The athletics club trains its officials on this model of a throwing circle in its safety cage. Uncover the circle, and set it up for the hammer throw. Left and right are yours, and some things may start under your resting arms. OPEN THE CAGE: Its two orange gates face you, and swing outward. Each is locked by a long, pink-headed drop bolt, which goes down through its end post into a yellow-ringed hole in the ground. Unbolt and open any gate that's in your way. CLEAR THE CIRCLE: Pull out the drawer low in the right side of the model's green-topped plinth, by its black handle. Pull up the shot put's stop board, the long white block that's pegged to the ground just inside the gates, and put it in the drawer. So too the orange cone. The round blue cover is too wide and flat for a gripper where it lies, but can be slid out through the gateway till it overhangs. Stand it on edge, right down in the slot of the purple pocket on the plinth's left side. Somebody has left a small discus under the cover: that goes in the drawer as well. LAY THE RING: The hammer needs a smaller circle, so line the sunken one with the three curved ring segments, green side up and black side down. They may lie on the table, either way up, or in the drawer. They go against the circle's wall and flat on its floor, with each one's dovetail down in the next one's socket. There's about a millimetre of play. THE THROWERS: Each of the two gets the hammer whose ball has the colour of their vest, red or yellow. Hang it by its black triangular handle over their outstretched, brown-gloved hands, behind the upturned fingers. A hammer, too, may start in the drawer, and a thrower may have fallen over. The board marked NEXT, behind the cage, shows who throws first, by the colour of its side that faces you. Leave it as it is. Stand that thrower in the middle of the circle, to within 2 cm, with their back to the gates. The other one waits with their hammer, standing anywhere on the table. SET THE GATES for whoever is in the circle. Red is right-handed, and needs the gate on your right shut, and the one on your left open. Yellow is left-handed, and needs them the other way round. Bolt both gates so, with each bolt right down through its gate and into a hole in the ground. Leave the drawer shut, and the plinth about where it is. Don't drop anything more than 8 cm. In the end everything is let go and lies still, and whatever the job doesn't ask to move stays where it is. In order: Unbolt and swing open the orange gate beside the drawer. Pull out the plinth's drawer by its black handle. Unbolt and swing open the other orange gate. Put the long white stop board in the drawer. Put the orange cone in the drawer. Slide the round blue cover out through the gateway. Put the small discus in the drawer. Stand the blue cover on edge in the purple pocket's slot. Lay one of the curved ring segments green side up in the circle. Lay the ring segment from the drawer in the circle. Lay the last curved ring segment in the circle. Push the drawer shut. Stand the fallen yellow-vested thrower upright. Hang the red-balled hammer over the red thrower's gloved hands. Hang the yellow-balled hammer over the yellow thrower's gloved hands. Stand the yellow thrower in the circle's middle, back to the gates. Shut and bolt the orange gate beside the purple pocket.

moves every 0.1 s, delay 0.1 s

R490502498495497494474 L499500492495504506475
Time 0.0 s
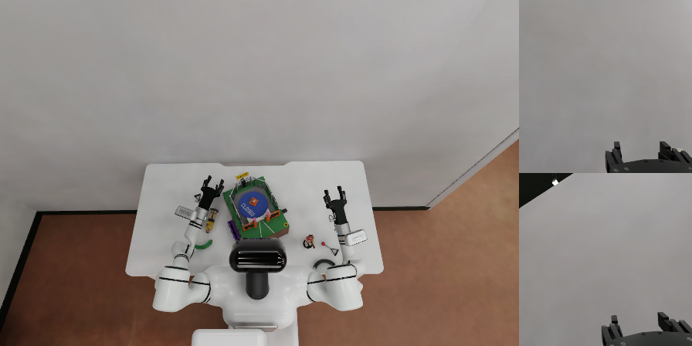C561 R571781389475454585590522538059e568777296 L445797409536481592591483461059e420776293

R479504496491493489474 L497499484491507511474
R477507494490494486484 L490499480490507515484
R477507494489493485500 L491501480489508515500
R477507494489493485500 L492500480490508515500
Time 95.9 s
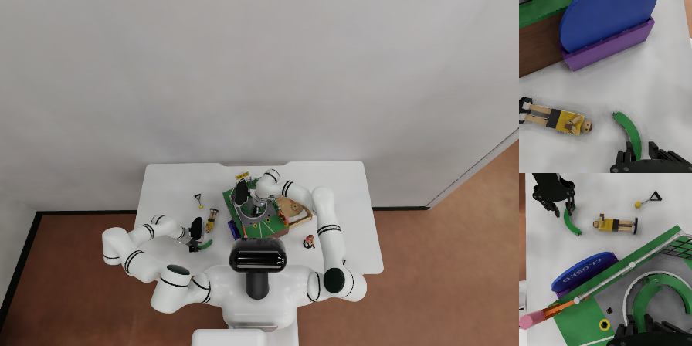C561 R487821377480598501506501600016e547728349 L422849346521598501502500400026e383732312

R499508500500498500490
R500509501
R500508500500499500490
R500508500501498500490
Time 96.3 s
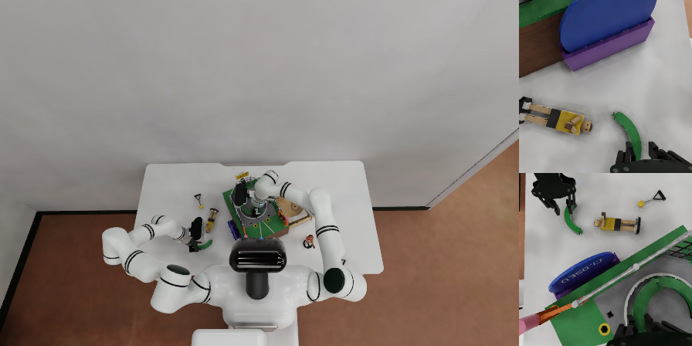C561 R486824377480598500504501600016e545730348 L422849346521598501502500400026e383732312

R500507500
R501504500
R502502500
R502502500
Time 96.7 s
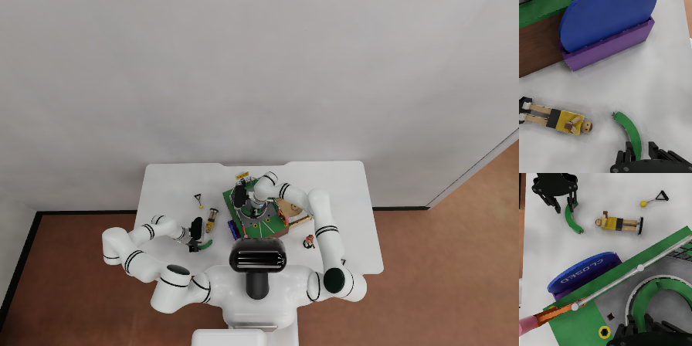C561 R485825377480598501502500600016e545730348 L422849346521598501502500400026e383732312

R502502500
R502502500
hold
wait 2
R501502500500500501509
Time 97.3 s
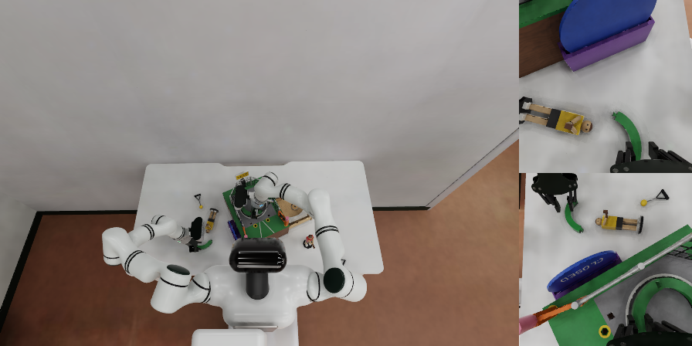C561 R486826377480598501502500600016e545731348 L422849346521598501502500400026e383732312

R501504500
R501504500
R500503500
R500503500
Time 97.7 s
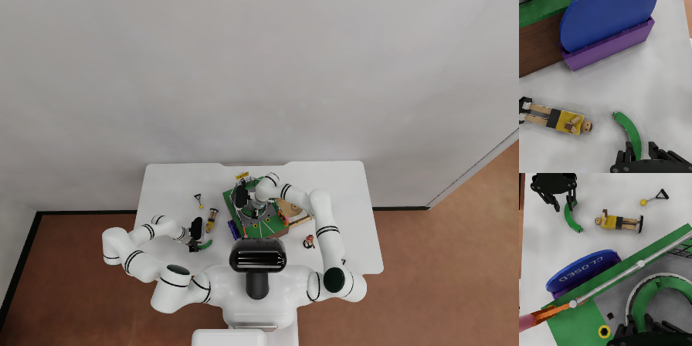C561 R486827377479598501502500600016e546731348 L422849346521598501502500400026e383732312

R501502500
R500501500
R499501501
R498501500
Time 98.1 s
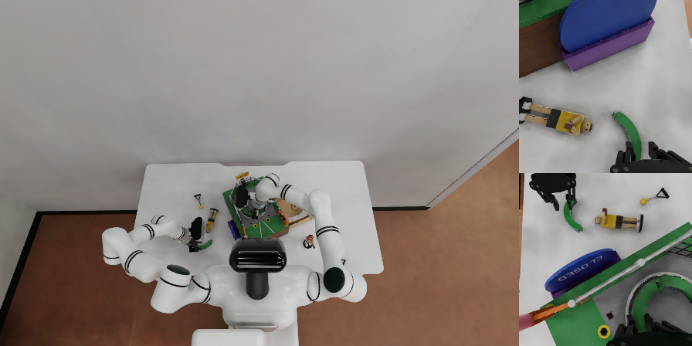C561 R486828377479598501503500600016e546732347 L422849346521598501502500400026e383732312

R497500499
R498500499
R499500499
R500500499
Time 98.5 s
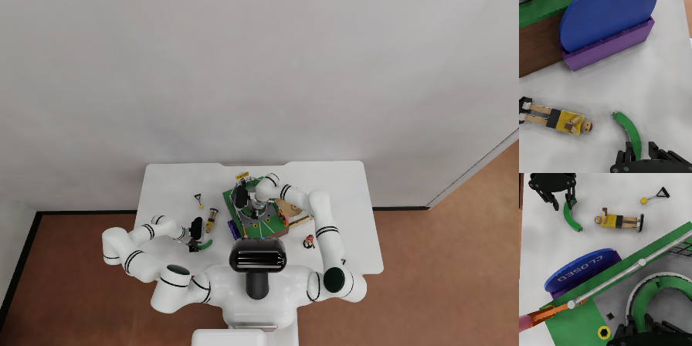C561 R486828377479598501503500600016e546732347 L422849346521598501502500400026e383732312

R502500500
R502500501
R501501502
R499501502
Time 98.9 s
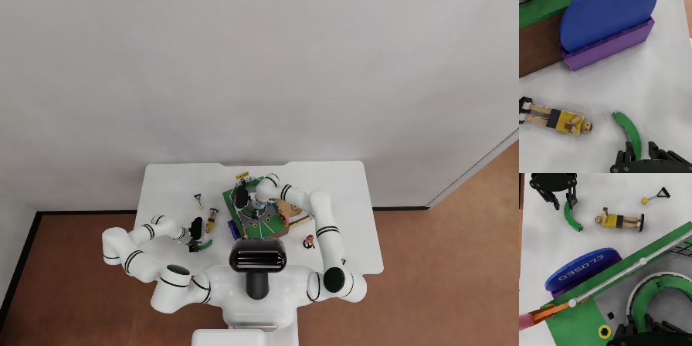C561 R486828377479598501502500600017e546732347 L422849346521598501502500400026e383732312

R497501500
R496500499
R496499498
R497499498
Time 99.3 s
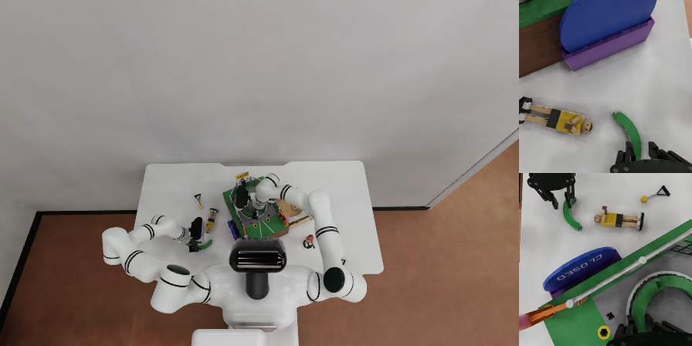C561 R486829377479598500503500600017e545733347 L422849346521598501502500400026e383732312

R499499498
R501500500
R502500501
R501501502500499500500
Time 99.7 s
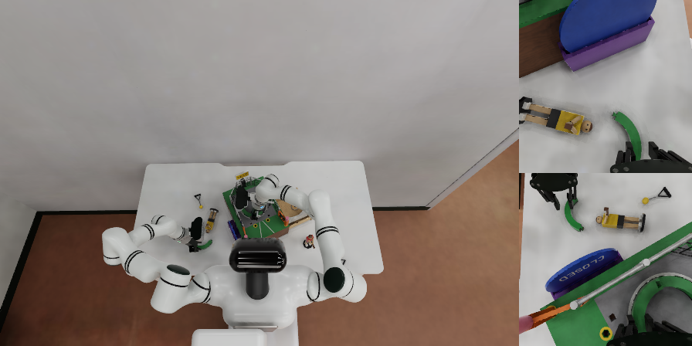C561 R486829377479598501502500600017e546733347 L422849346521598501502500400026e383732312

R500501503499497499500
R498502501
R497501500
R498501499
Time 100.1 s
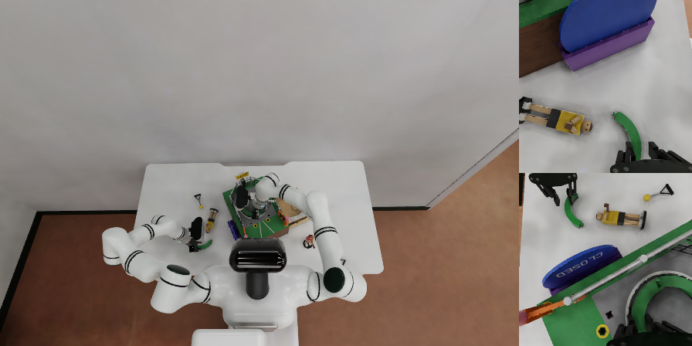C561 R487830378480598499500501600017e544733347 L422849346521598501502500400026e383732312

R498501500
R498501500
hold
hold
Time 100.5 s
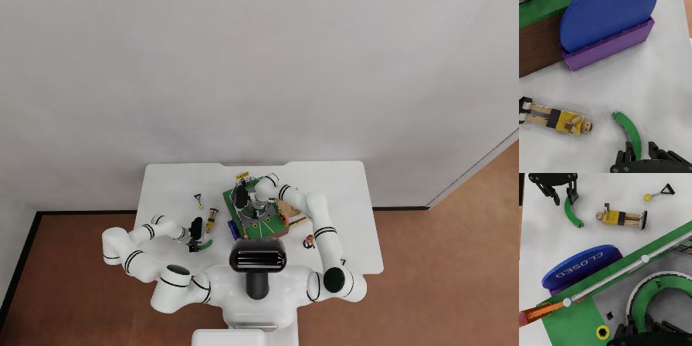C561 R486830377480598499500501600017e543733347 L422849346521598501502500400026e383732312

hold
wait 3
R495499499501506501500
R492499498501512501500
R494501498500513500500
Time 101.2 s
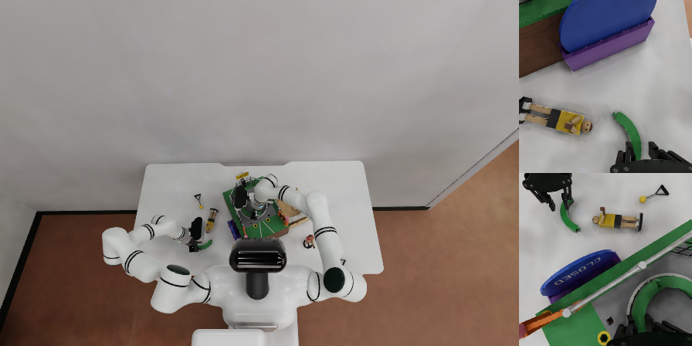C561 R485830377479598501507500600017e544733347 L422849346521598501502500400026e383732312

R494501500500513500500
R497501501500506500500
R497500501500506500500
R495500501500512500500
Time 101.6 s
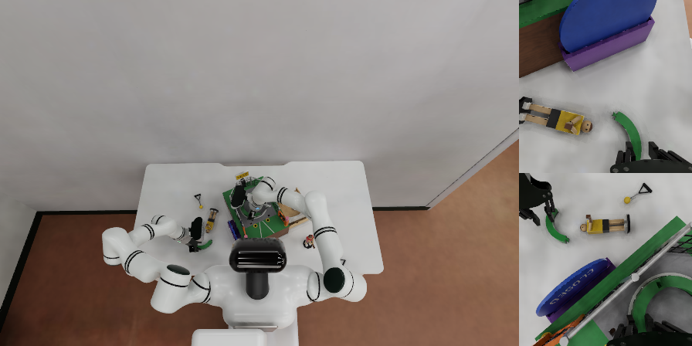C561 R483830377479598504523501597017e543733347 L422849346521598501502500400026e383732312

R496500501501507499500
R496500501501507499500
R495500502500511500500
R497501502500506500500
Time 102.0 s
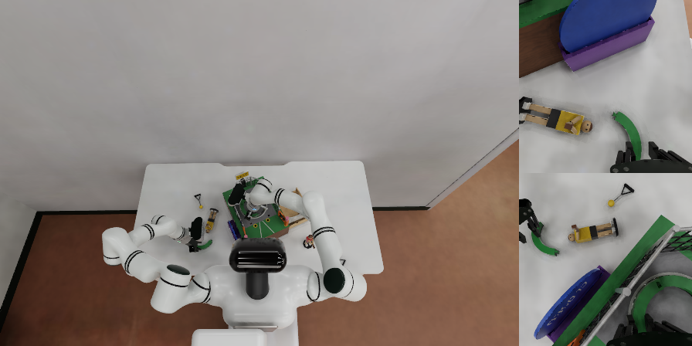C561 R481830378480598507538501593017e541733346 L422849346521598501502500400026e383732312

R499501501500502500514
R500500500500500500509
hold
hold
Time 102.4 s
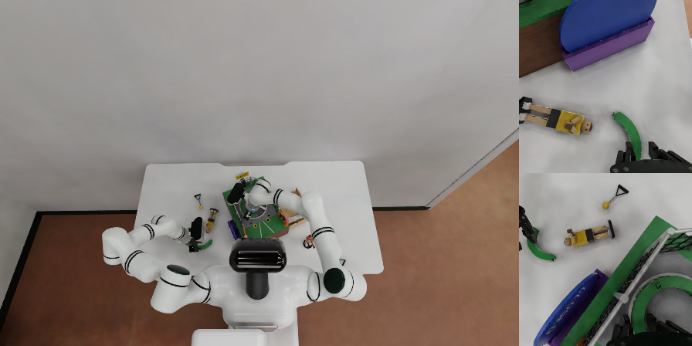C561 R480830378481598508541501591026e540733346 L422849346521598501502500400026e383732312

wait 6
R506486502501500500500 L500507500
R511472503502499500500 L500513500
R511475505 L500512499
R514477506502498500500 L500511499
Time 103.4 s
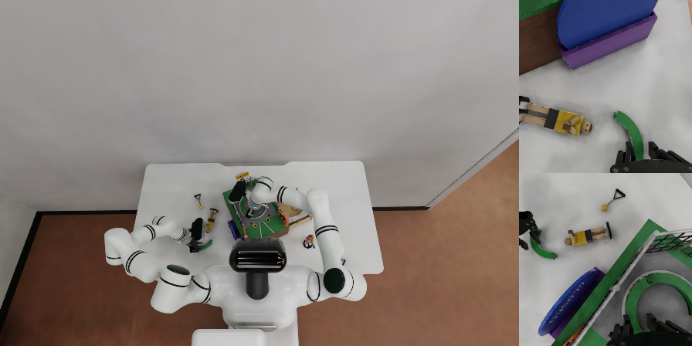C561 R483824379481598509540499592026e545728348 L422852346521598501502501400026e383735312

R518475507503498500500 L500512499
R523474509503499500500 L500512499499499500500
R515486505 L500507499
R517488506502499500474 L500502499500500500482
